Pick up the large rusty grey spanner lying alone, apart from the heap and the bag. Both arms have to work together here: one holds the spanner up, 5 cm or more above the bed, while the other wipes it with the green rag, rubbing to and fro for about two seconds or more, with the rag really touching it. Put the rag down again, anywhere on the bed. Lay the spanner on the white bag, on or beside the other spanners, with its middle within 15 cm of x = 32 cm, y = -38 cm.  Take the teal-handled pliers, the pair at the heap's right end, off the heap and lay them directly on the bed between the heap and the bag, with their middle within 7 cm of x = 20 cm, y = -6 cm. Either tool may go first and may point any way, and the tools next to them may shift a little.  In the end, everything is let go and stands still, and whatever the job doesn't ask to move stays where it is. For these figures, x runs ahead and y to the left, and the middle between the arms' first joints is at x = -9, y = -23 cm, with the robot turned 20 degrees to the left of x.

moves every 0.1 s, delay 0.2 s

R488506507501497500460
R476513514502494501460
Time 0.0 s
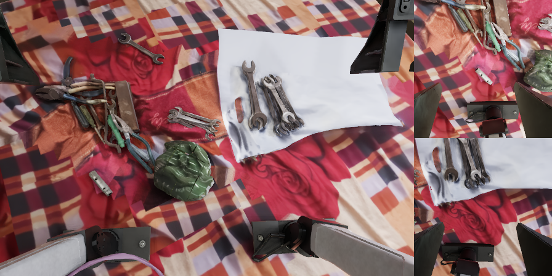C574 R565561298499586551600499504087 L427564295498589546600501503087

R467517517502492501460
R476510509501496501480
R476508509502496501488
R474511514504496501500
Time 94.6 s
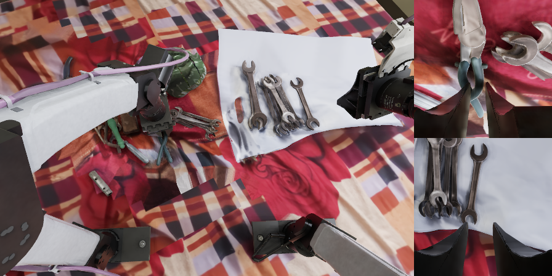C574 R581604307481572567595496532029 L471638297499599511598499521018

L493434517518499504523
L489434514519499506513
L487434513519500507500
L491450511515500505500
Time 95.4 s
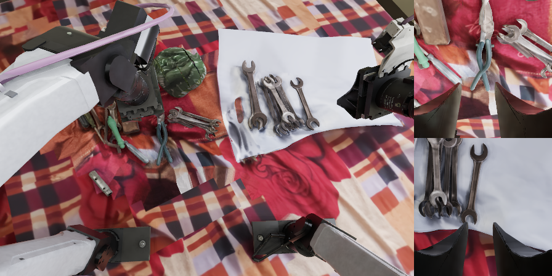C574 R581604307481572567595496532029 L466613301493595530598501522040

L502484504505501501500
L502485504505501500500
L501488503504500500500
L501493501
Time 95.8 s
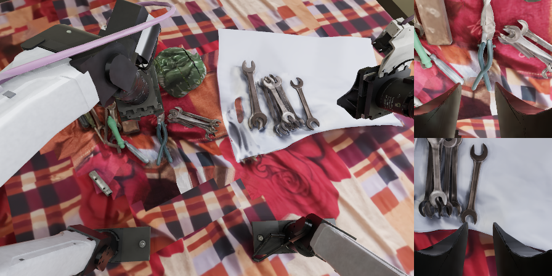C574 R581604307481572567595496532029 L466612301491595531598502522040

L501498500
hold
hold
hold
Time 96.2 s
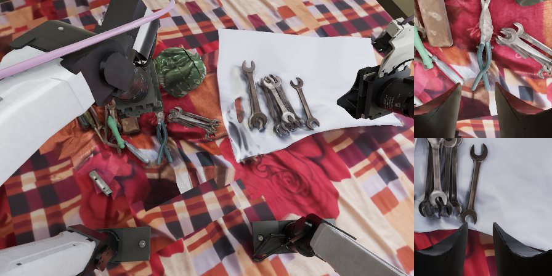C574 R581604307481572567595496532029 L466609302491593535598502521040

hold
hold
hold
hold
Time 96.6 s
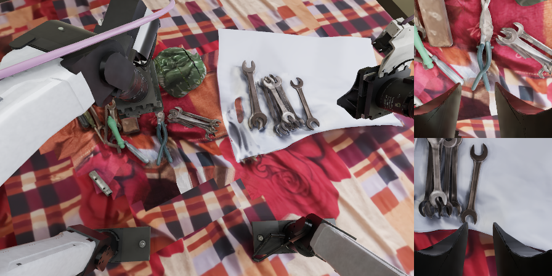C574 R581604307481572567595496532029 L466609302491593534598502521040

hold
hold
hold
hold
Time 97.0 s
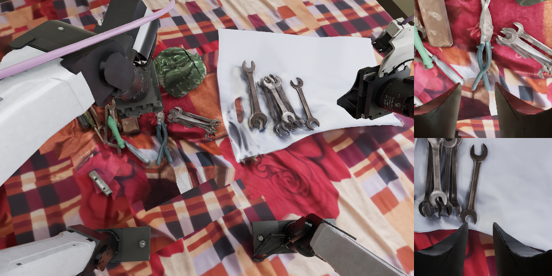C574 R581604307481572567595496532029 L466609302491593534598502521040

hold
hold
hold
hold
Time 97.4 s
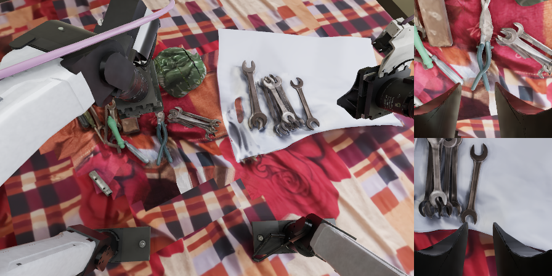C574 R581604307481572567595496532029 L466609302491593534598502522040

done
